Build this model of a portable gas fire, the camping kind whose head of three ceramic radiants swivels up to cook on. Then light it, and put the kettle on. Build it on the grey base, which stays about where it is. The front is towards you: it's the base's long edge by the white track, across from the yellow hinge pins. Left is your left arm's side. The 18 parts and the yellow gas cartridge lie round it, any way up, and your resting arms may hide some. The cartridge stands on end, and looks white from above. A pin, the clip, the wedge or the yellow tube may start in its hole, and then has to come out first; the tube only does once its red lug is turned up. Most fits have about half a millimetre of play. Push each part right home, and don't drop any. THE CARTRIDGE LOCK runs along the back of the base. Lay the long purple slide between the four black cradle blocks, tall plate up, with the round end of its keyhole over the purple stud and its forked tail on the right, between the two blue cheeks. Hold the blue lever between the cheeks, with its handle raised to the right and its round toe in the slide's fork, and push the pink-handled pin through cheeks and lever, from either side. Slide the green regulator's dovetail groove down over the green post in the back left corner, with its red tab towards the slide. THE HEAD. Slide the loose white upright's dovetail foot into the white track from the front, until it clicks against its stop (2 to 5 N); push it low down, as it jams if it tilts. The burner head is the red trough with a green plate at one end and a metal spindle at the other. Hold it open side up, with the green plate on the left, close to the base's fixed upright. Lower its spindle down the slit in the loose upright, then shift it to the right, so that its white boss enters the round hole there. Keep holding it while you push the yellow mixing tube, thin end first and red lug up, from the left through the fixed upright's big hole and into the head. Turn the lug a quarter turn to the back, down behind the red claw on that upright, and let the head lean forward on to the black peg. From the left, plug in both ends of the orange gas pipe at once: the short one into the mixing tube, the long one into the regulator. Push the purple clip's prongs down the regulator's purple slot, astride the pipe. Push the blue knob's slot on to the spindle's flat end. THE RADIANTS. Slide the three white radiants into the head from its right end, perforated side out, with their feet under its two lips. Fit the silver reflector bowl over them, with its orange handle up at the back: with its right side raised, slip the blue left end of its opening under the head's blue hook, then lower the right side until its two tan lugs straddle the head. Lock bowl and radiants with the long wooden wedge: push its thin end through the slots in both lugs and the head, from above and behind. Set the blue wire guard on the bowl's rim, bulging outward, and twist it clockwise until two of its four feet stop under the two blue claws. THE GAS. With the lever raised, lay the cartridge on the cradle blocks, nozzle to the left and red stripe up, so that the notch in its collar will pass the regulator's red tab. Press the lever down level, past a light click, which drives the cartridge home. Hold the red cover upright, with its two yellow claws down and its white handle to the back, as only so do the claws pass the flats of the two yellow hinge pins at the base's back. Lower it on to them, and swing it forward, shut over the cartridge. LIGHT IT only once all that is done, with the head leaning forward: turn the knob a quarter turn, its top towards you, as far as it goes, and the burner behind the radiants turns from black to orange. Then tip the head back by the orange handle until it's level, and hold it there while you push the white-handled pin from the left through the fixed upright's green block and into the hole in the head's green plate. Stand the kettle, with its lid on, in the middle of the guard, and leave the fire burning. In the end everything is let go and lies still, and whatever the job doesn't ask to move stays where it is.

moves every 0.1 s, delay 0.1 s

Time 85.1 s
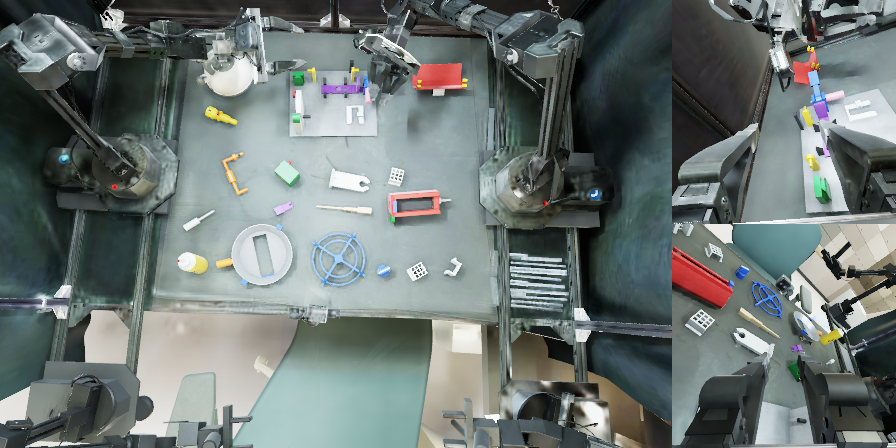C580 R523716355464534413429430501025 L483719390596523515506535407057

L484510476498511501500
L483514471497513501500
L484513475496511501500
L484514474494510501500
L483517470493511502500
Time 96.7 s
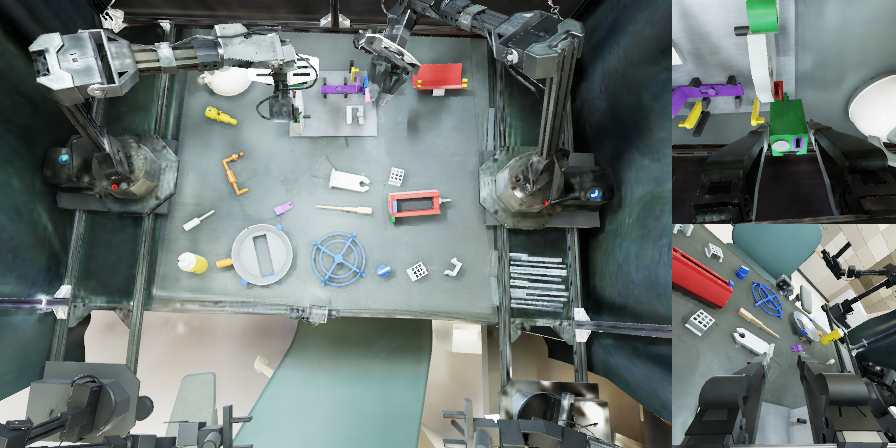C580 R523716355464534413429430501025 L475733380502596528400502500035

L508501507499499501490
L508500508499499500490
L507497508
L506496508
L505496507
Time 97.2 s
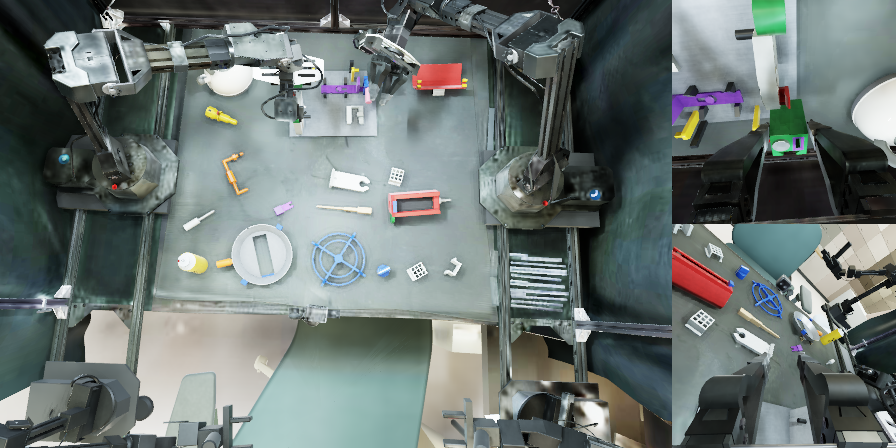C580 R523716355464534413429430501025 L476736381499597525400499501035

L505496506
L505494506
L504494506
L504494506
L504494506
L504494506
L504494505
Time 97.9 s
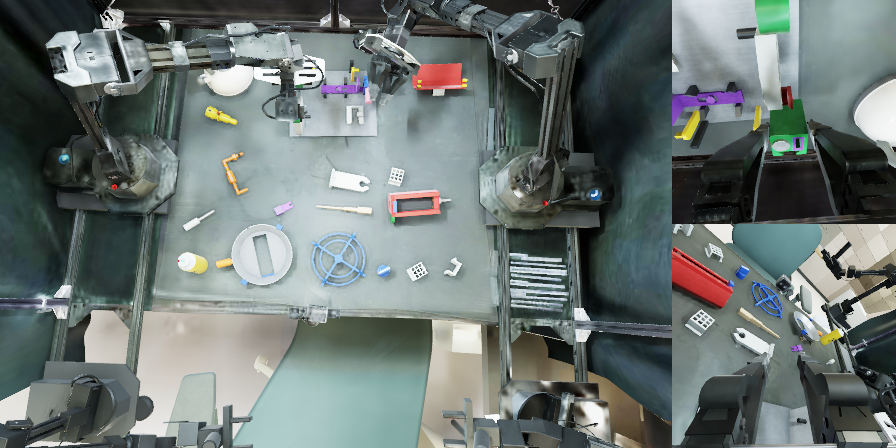C580 R523716355464534413429430501025 L477736381499597525400499501035

L502496504
L501497502
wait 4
L501500500
L501501500500500501490
L500502499
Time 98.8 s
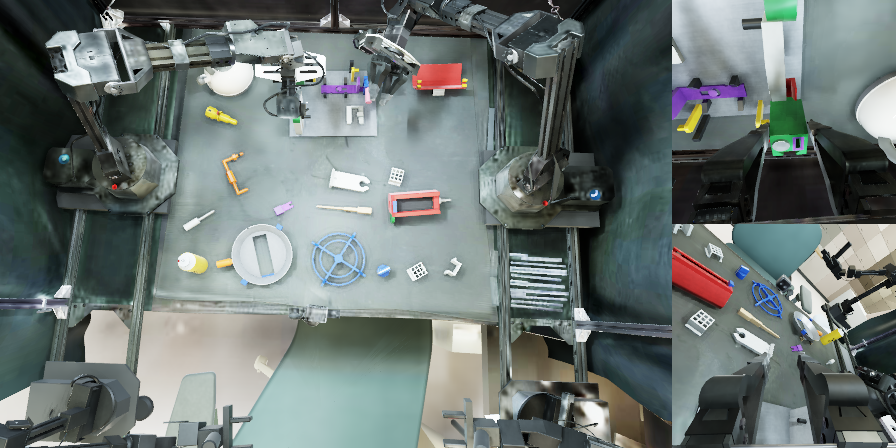C580 R523716355464534413429430501025 L477735382500597526400500500035

L500504499
L501505498499501501490
L501505498
L501503498
L500502498
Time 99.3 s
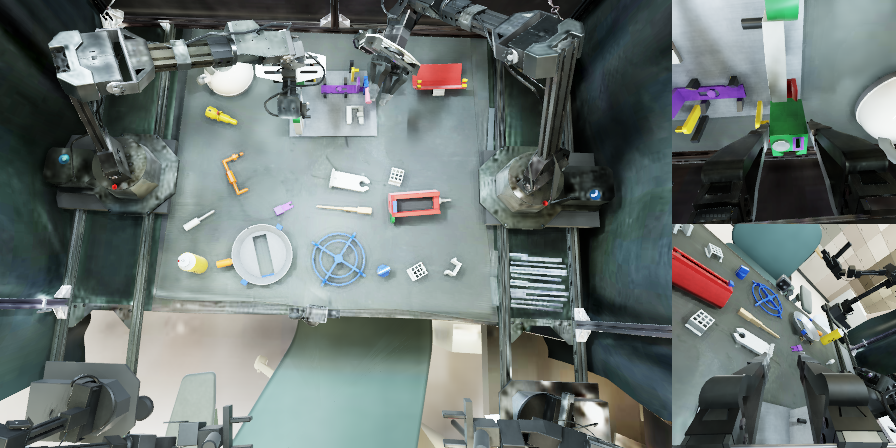C580 R523716355464534413429430501025 L477736383499597525400500499035

L500502498
L500502498
L500502499
hold
hold
hold
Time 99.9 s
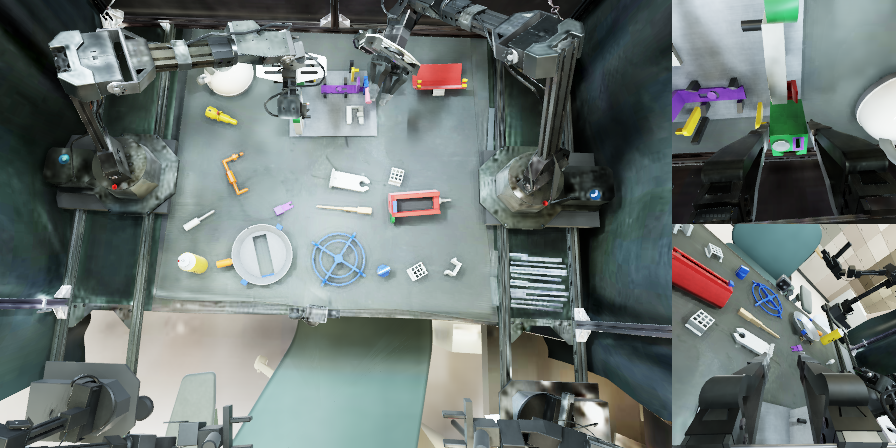C580 R523716355464534413429430501025 L477736382499597525400499500035

hold
L500501499
L500502499
L500503499
L500504498
L500505498499500499490
L499505497
L497505498
L496504498
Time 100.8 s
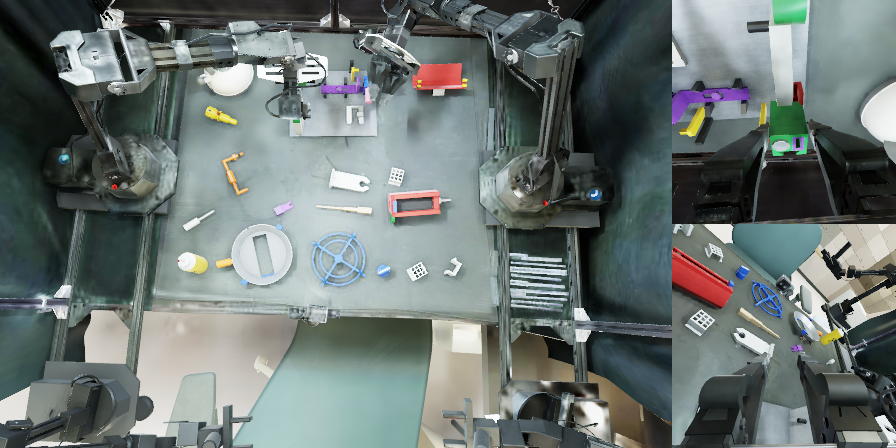C580 R523716355464534413429430501025 L478737382501597525400501500035

L497503499
L496503499
L496503499
L497503499
L498502500
hold
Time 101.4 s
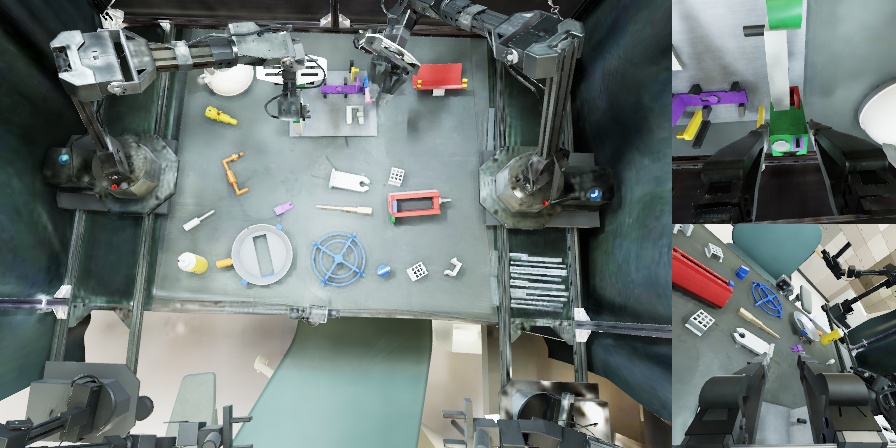C580 R523716355464534413429430501025 L478737382500597524400500500035

hold
hold
L499500501
L499499502
L499499501501499500490
hold
L499499501
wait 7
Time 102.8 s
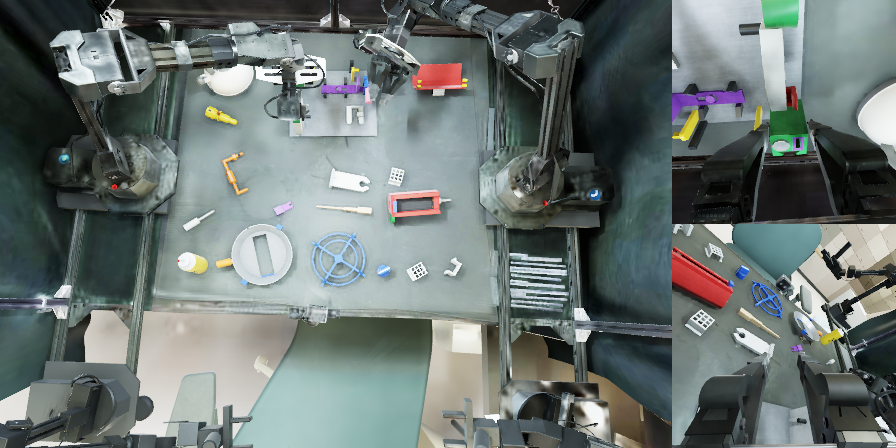C580 R523716355464534413429430501025 L477738382500597525400500499035

L501500500
L501501499
L501501499
L501504499
L501504499
L501506499
L500508499
L500511499
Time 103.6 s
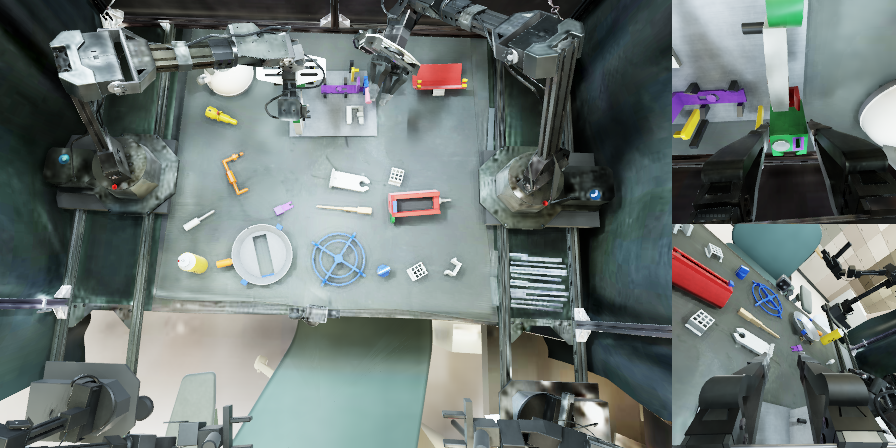C580 R523716355464534413429430501025 L478738382501597525400501499035

L500513499
L500512499499501502490
L500500500500500500490
L500500500
hold
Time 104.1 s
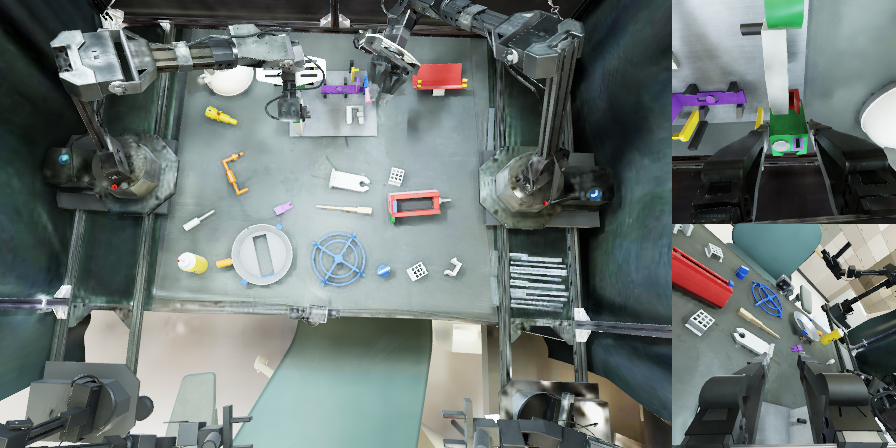C580 R523716355464534413429430501025 L477739382501597525400501499035

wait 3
L500502500500500501490
L500502500
L499505500499501501490
L499507500
L499509500
L500511500
L500512500
L500513500
L500513499
L500513500
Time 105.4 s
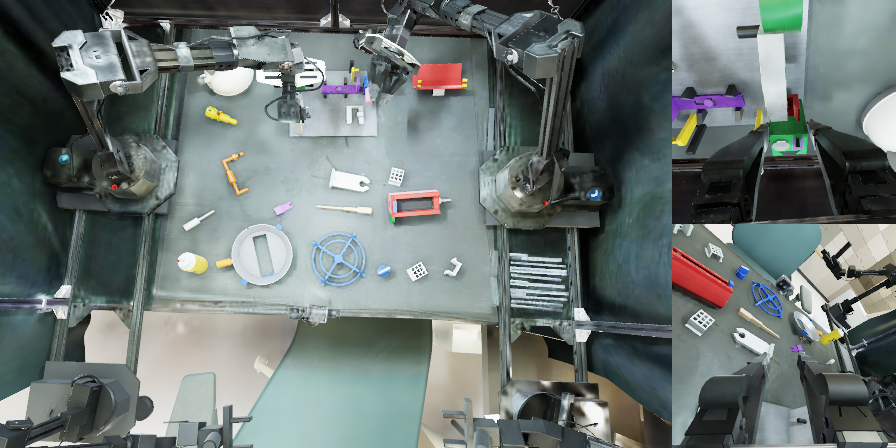C580 R523716355464534413429430501025 L477741383501597525400501500035

L500514500
L500514500
L500514499
L500514499
L500514499
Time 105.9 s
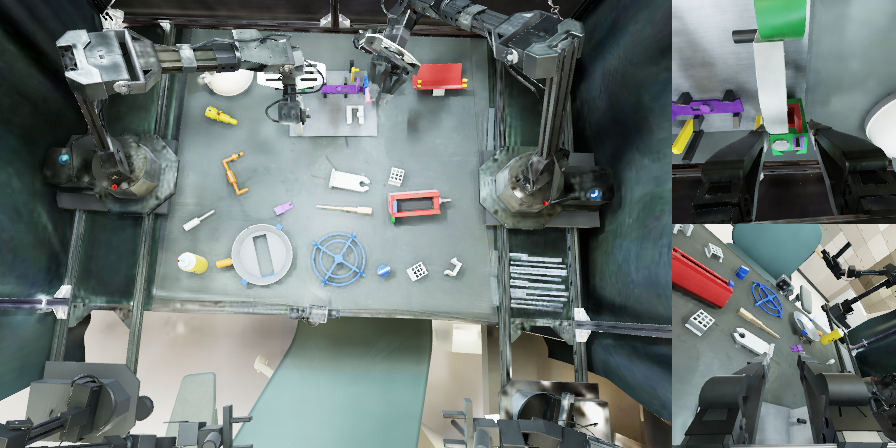C580 R523716355464534413429430501025 L477744383501597525400501500035

L499513499
L499512499
L500511499
L500509499
L500508499
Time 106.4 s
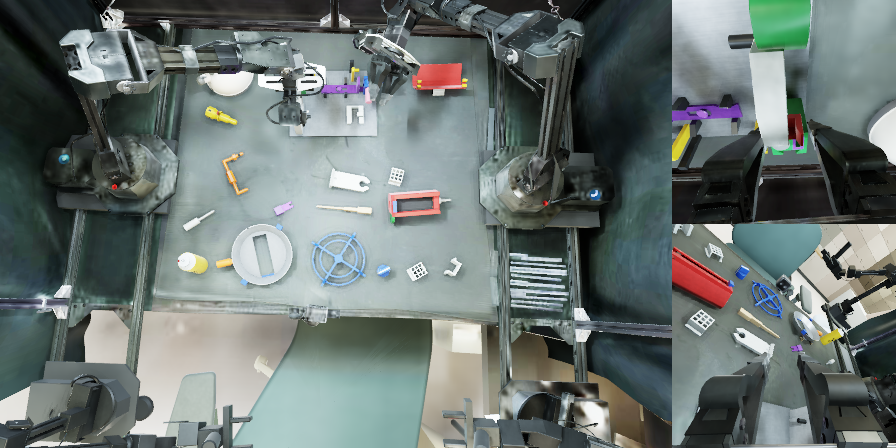C580 R523716355464534413429430501025 L477746383501597525400501500035

L500507499
L500507499
L500507499
L500506499
L500504499
L500503500
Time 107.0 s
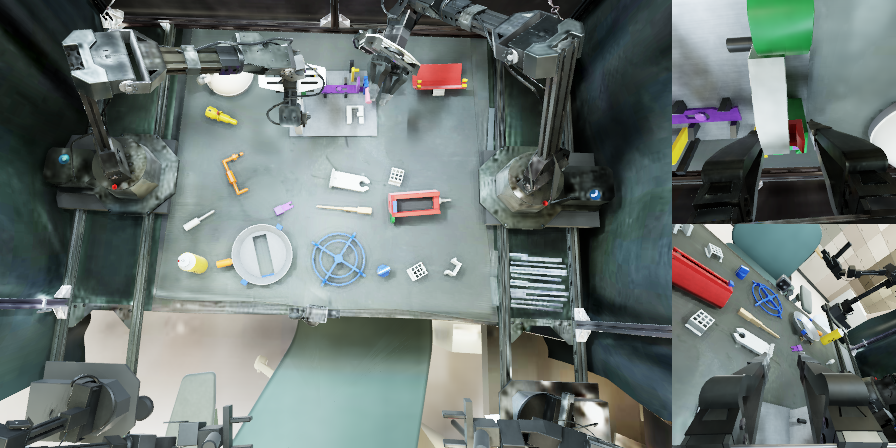C580 R523716355464534413429430501025 L477747383501597525400501500035

L500503500
L500503500
L500503500
L500503500
L500503500
L500502500
hold
L500501500
hold
L500500500
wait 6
L500500500500500500516
L500500500500500500516
L500500500500500500513
